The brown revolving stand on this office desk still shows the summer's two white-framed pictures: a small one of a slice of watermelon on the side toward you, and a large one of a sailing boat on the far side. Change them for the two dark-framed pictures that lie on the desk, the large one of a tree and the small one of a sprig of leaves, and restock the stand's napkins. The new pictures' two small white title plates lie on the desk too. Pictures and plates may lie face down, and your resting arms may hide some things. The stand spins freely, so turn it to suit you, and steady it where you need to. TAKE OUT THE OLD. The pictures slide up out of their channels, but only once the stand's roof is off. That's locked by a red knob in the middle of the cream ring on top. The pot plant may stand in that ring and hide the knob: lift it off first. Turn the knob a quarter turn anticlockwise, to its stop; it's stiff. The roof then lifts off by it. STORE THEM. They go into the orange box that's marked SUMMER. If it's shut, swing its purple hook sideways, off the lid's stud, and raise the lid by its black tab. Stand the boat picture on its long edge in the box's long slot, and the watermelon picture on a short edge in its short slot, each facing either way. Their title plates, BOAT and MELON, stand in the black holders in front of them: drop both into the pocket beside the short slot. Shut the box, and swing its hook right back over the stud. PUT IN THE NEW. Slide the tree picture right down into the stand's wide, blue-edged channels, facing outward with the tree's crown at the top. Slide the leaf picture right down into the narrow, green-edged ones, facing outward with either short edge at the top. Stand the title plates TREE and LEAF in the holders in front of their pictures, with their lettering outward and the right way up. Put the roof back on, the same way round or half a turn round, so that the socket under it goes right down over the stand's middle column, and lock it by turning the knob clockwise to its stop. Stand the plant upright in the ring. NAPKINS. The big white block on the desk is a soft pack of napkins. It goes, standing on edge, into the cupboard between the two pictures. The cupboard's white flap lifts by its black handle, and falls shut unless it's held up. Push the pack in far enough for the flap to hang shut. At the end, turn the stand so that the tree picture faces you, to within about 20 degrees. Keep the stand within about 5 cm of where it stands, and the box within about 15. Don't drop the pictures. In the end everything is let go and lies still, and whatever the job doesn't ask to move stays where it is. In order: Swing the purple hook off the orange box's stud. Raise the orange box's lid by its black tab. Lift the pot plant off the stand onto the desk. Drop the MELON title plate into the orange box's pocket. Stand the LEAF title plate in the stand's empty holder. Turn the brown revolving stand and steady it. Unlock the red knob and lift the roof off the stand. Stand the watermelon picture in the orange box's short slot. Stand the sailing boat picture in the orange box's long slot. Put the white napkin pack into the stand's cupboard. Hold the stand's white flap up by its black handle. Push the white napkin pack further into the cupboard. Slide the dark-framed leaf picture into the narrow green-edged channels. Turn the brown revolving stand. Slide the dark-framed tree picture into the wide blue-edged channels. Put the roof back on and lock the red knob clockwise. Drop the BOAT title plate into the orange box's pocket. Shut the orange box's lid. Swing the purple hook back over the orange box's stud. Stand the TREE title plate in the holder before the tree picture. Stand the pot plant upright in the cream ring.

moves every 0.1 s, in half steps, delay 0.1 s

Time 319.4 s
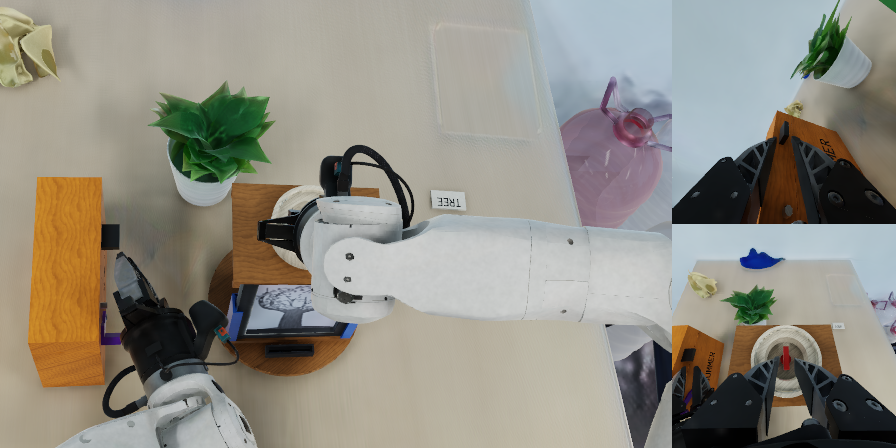C561 R533729366499583555600499503019e608657318 L478756365458513590538592504020e441724272

L501502487501492490481
L504502476504486482481
L512502476504488479493
L508508472502484477500
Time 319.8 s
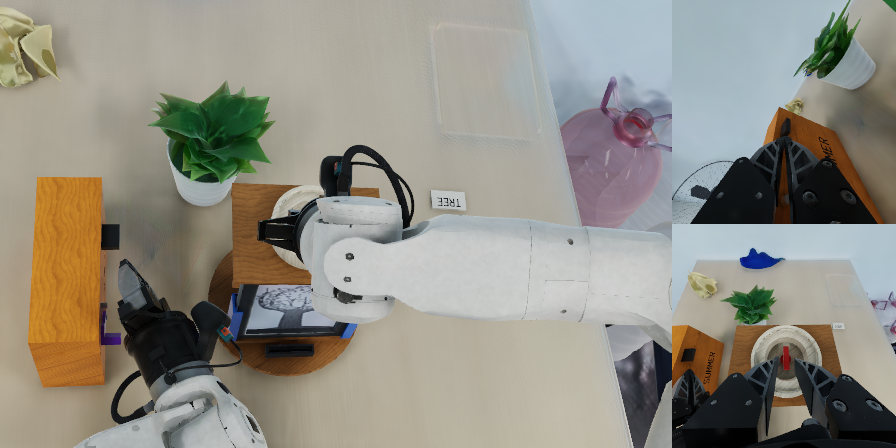C561 R533729366499583555600499503019e608657318 L478756362454514588545589509000e443728269

L508506472504482473500
L505510477501486479500
L504504479502486480500e542546457
L507502473505482474500
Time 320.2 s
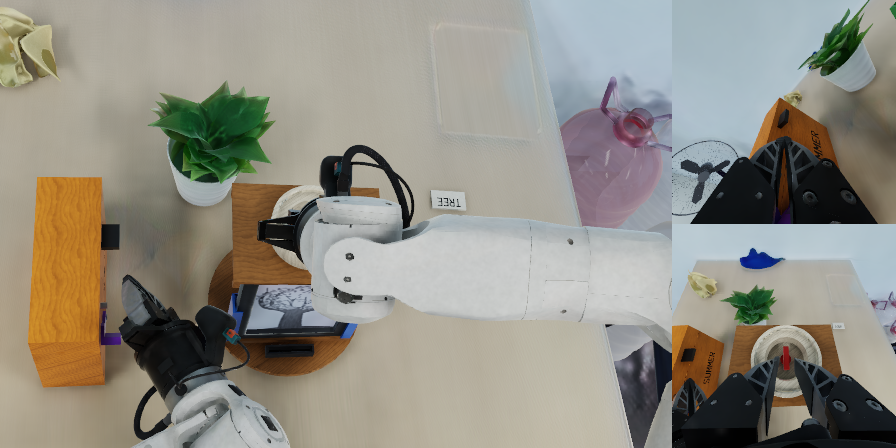C561 R533729366499583555600499503019e608657318 L479756357448520583556581516000e451739260

L505508477502488480500
L505506477502488480500
L507500476505482474500e564540456
L508502480504486482500e557534461
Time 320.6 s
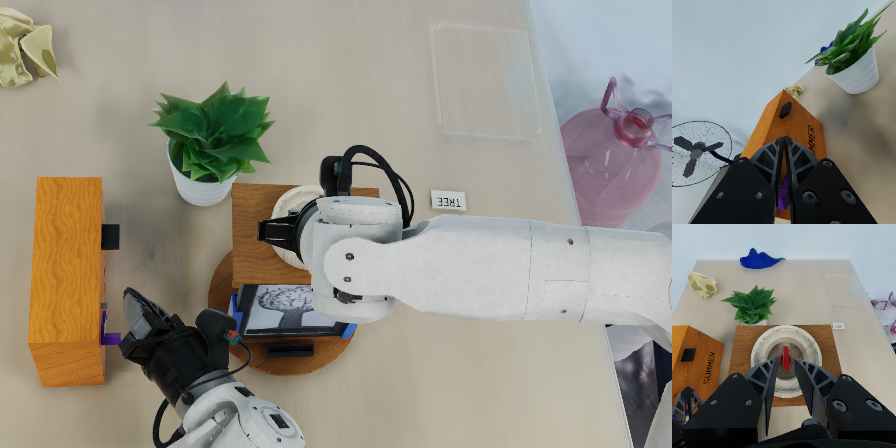C561 R533729366499583555600499503019e608657318 L480757354444525579564573523000e458746253

L505508477502486480500
L507506473504484476500
L507502481502488480500
L505502480502486480500e560518466
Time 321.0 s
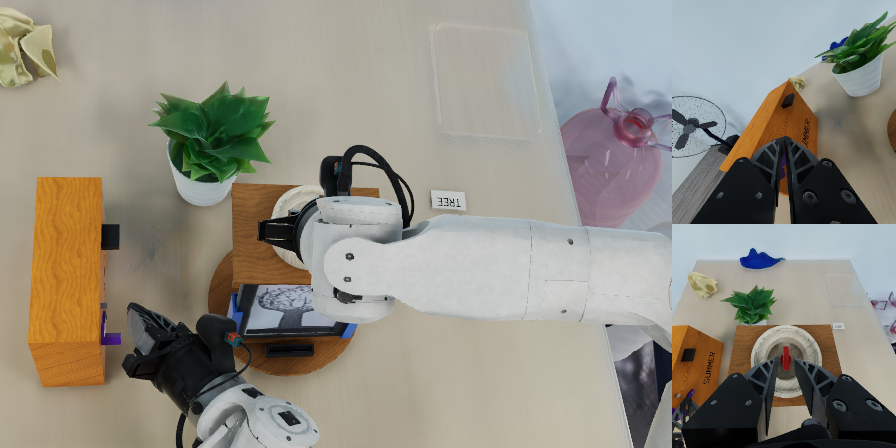C561 R533729366499583555600499503019e608657318 L482757348440532573573560534000e471752246

L505502474505482474500e573520462
L507506479502488480500
L504504482504490482500
L502504480507488479500e550506468
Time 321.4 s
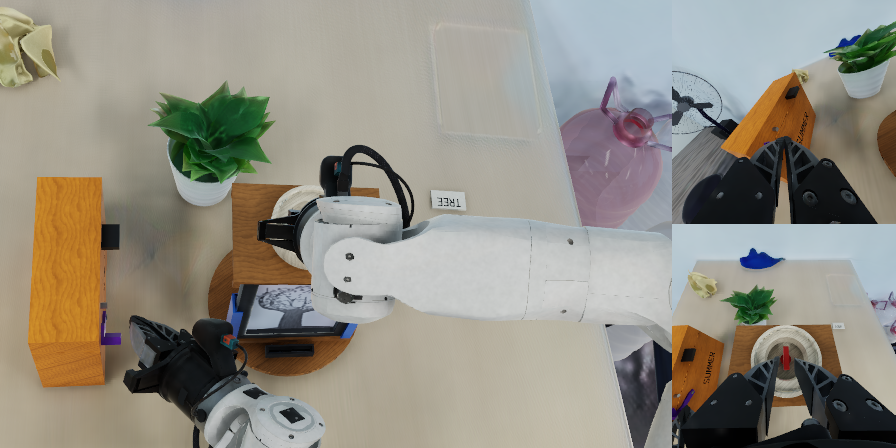C561 R533729366499583555600499503019e608657318 L483758344438539568577549542000e481755240

L504504482507488479500e559504465
L502510480505490480500
L500508483508492480500
L500506483508494483500
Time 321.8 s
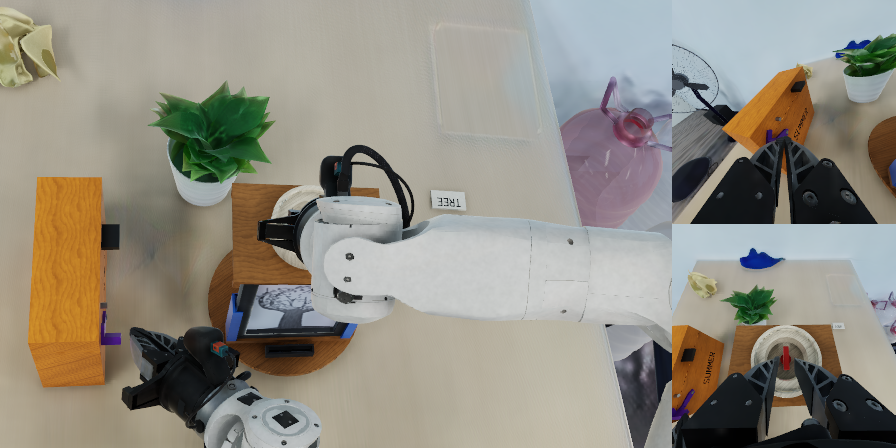C561 R533729366499583555600499503019e608657318 L483758341439544566579537549000e489756235

L500504486505494486500e536496468
L500506489505496486500e539494465
L498510487505496486500
L496506490508496489500
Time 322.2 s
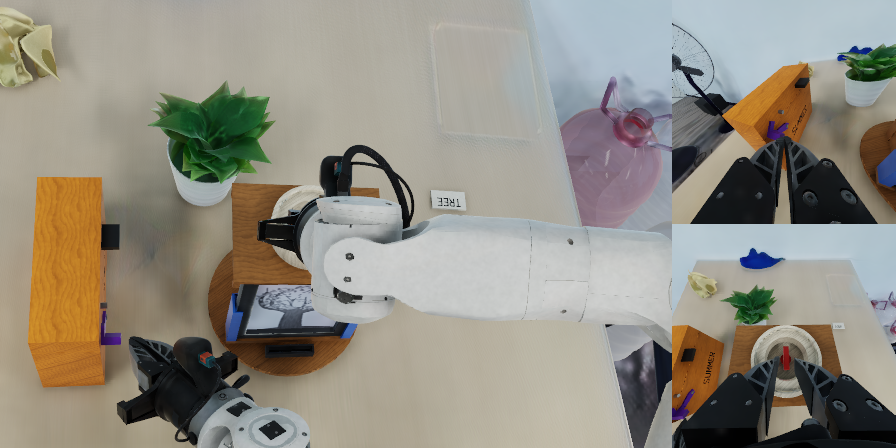C561 R533729366499583555600499503019e608657318 L483760338442548566581524554000e494755229

L497504492507498490500
L497506492506500491500e512494476
L497504492506498491500e517492474
L498504493503498491500
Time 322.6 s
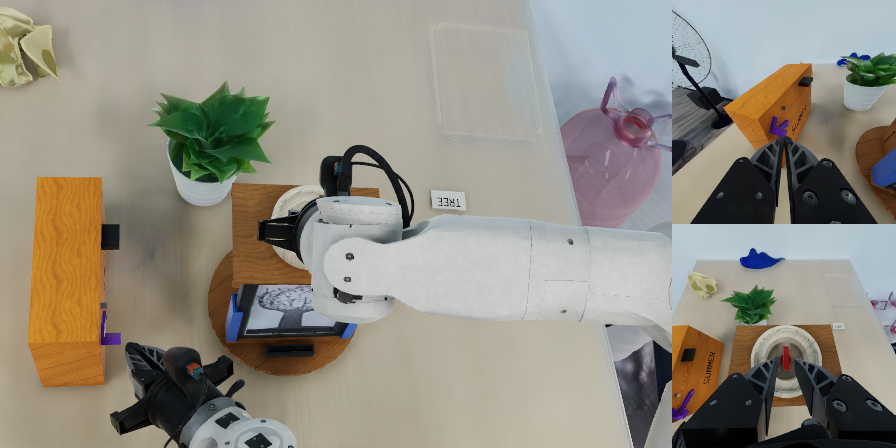C561 R533729366499583555600499503019e608657318 L483761337444548567581516556000e494754225

L499502496504498493500
L499504496506498491500
L498506493506500491500
L496504493506498491500
